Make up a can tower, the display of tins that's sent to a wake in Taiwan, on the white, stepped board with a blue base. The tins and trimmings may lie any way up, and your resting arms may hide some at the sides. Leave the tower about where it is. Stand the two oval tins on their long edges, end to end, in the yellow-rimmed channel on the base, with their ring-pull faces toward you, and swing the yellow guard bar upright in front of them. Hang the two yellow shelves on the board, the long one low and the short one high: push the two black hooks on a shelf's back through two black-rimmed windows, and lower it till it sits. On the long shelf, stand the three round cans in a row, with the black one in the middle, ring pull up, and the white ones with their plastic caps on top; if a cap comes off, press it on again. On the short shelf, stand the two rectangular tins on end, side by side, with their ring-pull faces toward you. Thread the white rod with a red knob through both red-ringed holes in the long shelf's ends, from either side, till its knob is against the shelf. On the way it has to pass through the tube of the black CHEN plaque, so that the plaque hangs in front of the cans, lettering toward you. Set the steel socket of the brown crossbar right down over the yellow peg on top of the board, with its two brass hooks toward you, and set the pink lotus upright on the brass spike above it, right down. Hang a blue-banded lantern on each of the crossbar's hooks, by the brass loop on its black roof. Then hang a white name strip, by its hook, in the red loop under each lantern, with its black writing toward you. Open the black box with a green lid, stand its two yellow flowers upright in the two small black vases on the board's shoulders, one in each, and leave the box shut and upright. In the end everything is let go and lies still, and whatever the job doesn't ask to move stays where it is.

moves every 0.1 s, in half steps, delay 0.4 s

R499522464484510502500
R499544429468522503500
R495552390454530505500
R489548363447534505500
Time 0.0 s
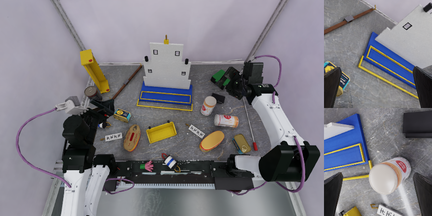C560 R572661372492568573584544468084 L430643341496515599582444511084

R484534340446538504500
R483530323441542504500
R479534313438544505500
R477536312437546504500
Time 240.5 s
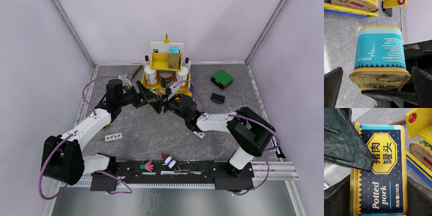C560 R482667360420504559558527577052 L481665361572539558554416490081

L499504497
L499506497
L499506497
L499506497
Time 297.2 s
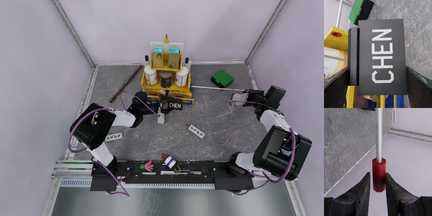C560 R611675377484548586506413549015 L509681361596518520497581441063

R479502504500492500490
R480502504500494500490
R481502503500494500490
R481502503500494500490
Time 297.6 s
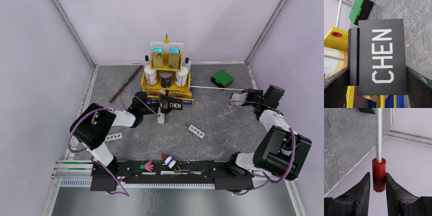C560 R610675378483548586505413549015 L509681361596518520497581441063

R481502503500492500490
R479502502500492500490
R481502503500492500490
R481502503500494500490
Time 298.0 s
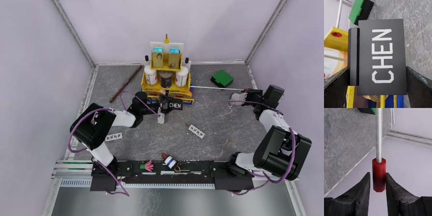C560 R609675378484548586505413549015 L509681361596518520497581441063

R482504501499494502490
R482504501499492502490
R483506499498492504490
R483504499498492504490
R483506499498492504490
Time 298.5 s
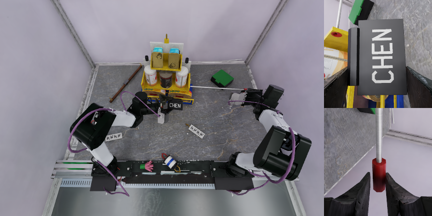C560 R609674378484548586504413549015 L509681361596518520497581441063

R483506499498492504490
R483504499498494504490
R484506497498494504490
R486506498498494504490
R484504497498494504490
R484506497498494504490
R493504497501494503490
R499502493
R501502494
R501504494501496503490
R501504494
R501504494
R501504494
R501504494
R501504494
R501504494
R500506496
R500506496
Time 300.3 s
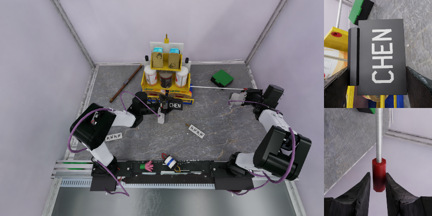C560 R609674378484547587504413549015 L509681361596518520497581441063

R499506497
R501504498
hold
hold
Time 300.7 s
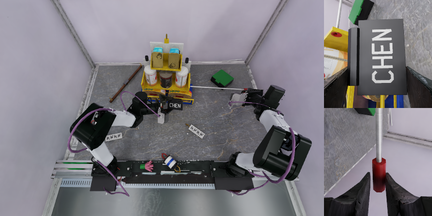C560 R609674378482547587504412548015 L509681361596518520497580441063

L508492517504490506490
L517484532508482512490
L531462549514474517490
L543434565522468519490
L554412579530464522490
L561410584531462525490
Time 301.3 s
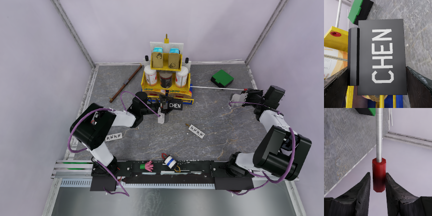C560 R609674378482547587504412548015 L509681361596520520496580440063

L562410581531462525490
L560414575529464524490
L551436567525468522490
L545456560519472522490
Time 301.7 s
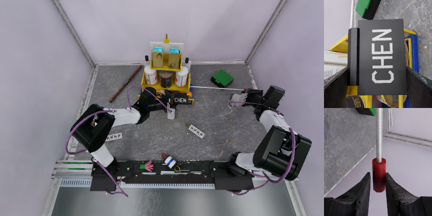C560 R609674378482547587504412548015 L517673367592525531496583445063

L536464547516480514490
L534460537513488506490
L521468527513492501490
L513478521511494500490
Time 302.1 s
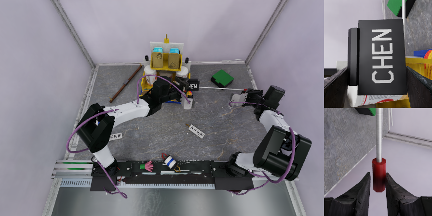C560 R609674378482547587504412548015 L529656376586524546498590457063

L508490517508494501490
L509492515508496501490
L509492513508496501490
L509492513508496501490
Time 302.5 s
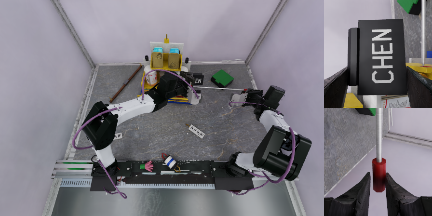C560 R609674378482547587504412548015 L533652379583524550498592460063

L508490510508496501490
L505488509506498501490
L502488505
L498490504
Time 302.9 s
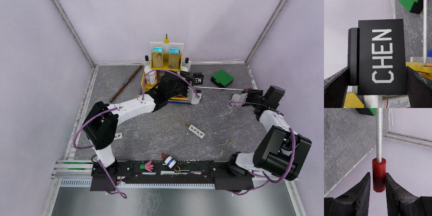C560 R609675378482547587504412548015 L533652380582525551497592460063

L499498502
hold
hold
R503498499
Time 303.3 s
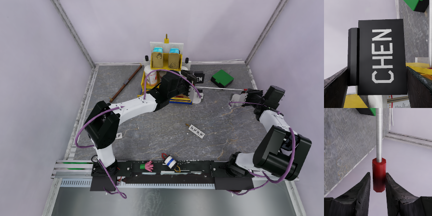C560 R609675378482547586504413548015 L534651381581524553497593463063

R508496497502500496490
R507496499
R507496499
R507496499
R507496499
R507496499
R505496498
R505496498
R505496498
R505496498
R505496498
R506496501
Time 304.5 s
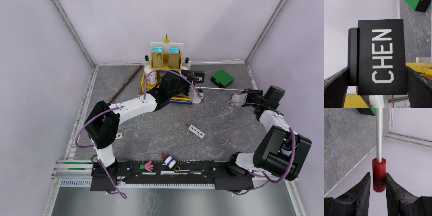C560 R609675378482547586503413548015 L534650381581524553497593463063

R506496501
R506496501
R506496501
R503490497503502499490
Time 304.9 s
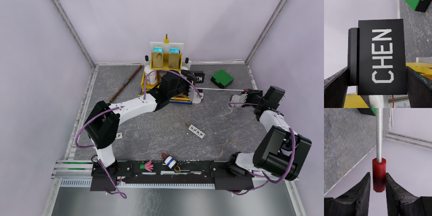C560 R609675377482547586502413549015 L534650381581524553497593463063

R500484496503500497490
R498478495505500498490
R500476496506500496490
R501484498
R500492500
R497498503500500500490
R489500506
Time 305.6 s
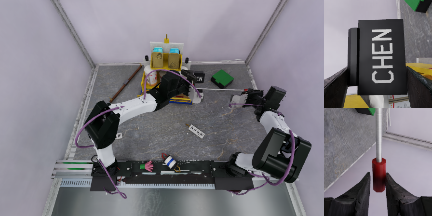C560 R609673377482546587500412547015 L534650381582523553497593463063

R486500507500498500490
R481500507
R485498509
R487498509
R491498509
R499498508
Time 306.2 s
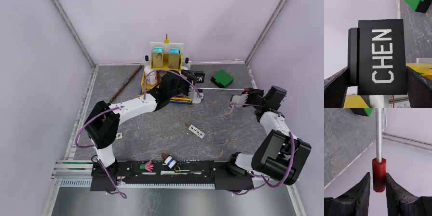C560 R608671377481545587500411546015 L534650381582523553497593463063

R499496506
R499496508
R499496506
R499496506
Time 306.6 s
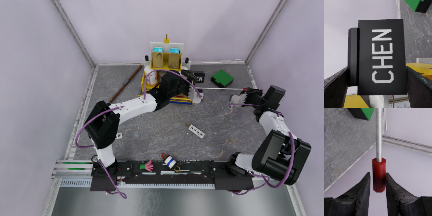C560 R607671377480545587500411546015 L534650381582523553497593463063

R504496506
R506496505
R509496504
R509496504
R509496504
R509496504
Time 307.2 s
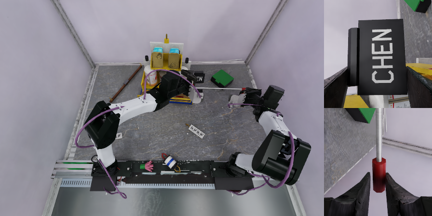C560 R606672377479545587500411546015 L534650381582523553497593463063

R509496504
R500498504502510501490 L485498495506506496490
R491498505503518503490 L467496490512514492490
R473500506502516505490 L440506482515518491490
R463506499501516507490 L414496481519516491490
R463506494500516509490 L392474471525518487490
R462504492503516508490 L385462459532520483490
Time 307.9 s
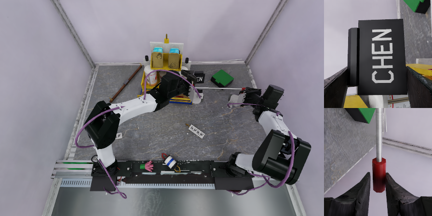C560 R605671378479545587499411546015 L534652380582523552497593463063

R459502493503514508490 L376472449531524485490
R459504493502514510490 L373488445532524488490
R459502495502514510490 L374506454528526491490
R459502495502514510490 L377518462529526493490
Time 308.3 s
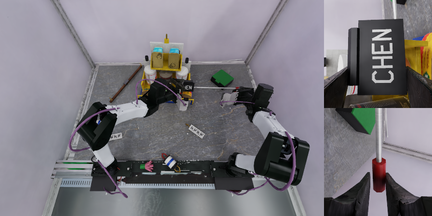C560 R597673380480546587500412547015 L521664377585524546494592462063

R457508494502512510490 L395520499527524494490
R459510493501512512490 L413522529526522496490
R453508492500504509490 L448520553521518496490
R447506491501498507490 L470530561513514499490
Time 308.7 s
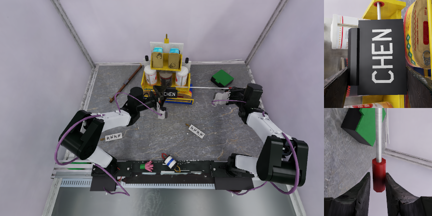C560 R588674380481547586502412548015 L498669371589518542496594467063

R465504491 L494510563513510499490
R480506491 L501496562513508499490
R495508491 L502498554508502501490
R500508491 L499508546501498503490
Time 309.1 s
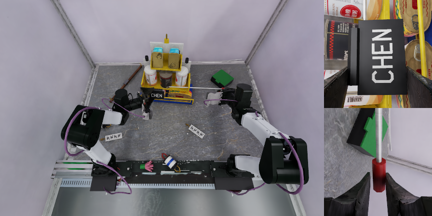C560 R579675380480547586503413549015 L483678376591515539497596471063

R500508491 L498508530
R500508491 L496506518
R500506491 L494502513
R499504493 L495502511
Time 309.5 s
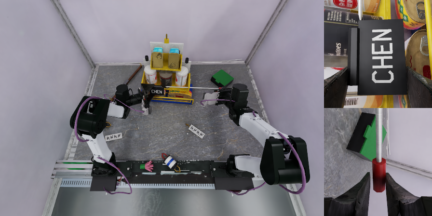C560 R576674380479547586502412548015 L483680385592513537497596474063

R498500495 L495502511
R500498496 L495502511
R499498497 L495502511
L494504508
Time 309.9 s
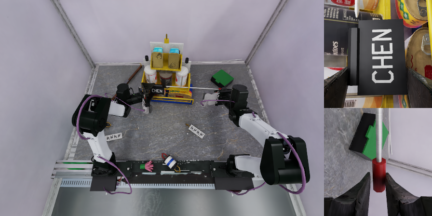C560 R576675380479546586505412548015 L483681386592513537497596474063

L494506504
L495506502
hold
hold
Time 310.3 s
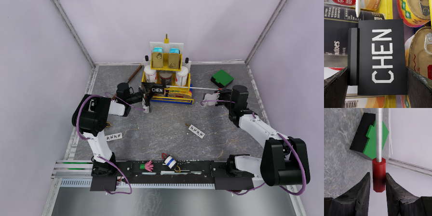C560 R576675379479546586505412548015 L484680387592513537497597474063

hold
hold
R495498502500500500507 L500498500500500500507
R491496505
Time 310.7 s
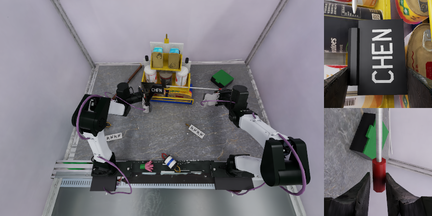C560 R576675379479546586505412548015 L483681388592514537496596473063

R486492507
R481490509502502501500
R480486511
R481482513504504500500
R485480515504506500500
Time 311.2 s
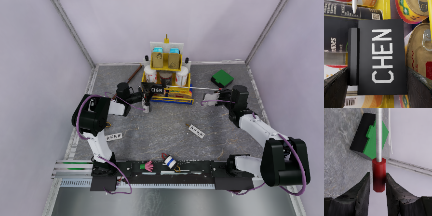C560 R575675379478546586505412548015 L483681388592514538496596473064

R486480518505506498500
R487480518504506500500 L500496500501502498500
R487482518504508500500 L500496500
R487484518504510500500 L500494500
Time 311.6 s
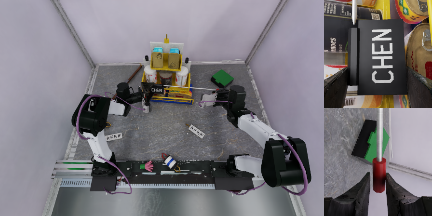C560 R572675379477546586505412548015 L483681388592514538496596473064

R485484519504512500500 L501494498
R472486523504512502500 L503496497
R458484525505514502500 L503496497
R439484528505514502500 L506496496
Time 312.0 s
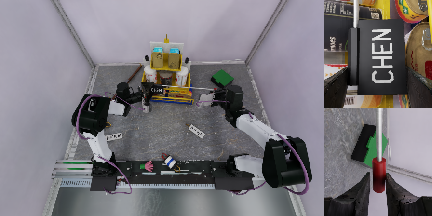C560 R569674379476545586504412548015 L482681388591515538496596473064

R430484528505514502500 L506496496
R427484526505512502500 L506496496
R425484525505510504500 L506496496
R435494519504508502500 L505496498
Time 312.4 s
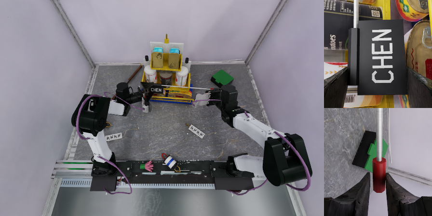C560 R563674380477546586505412548015 L482681388591515538496596473064

R440504511500504500500 L503498497
R465504509
R479502508
R486502507
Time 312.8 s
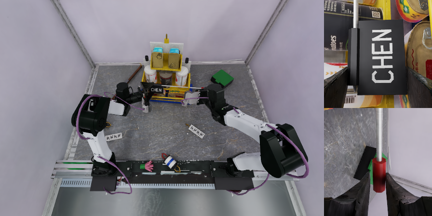C560 R550675381477546586505413548015 L482681388592514537496596473064

R488502508
R488502508
R488502508
R490500507
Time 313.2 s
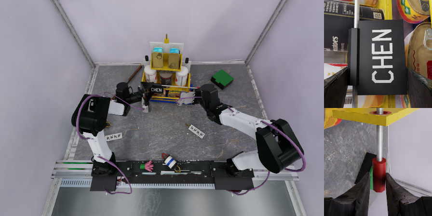C560 R546675382477546586505412548015 L482680388592514537496596474064

R500500504
R507500503
R508500501
R508500501
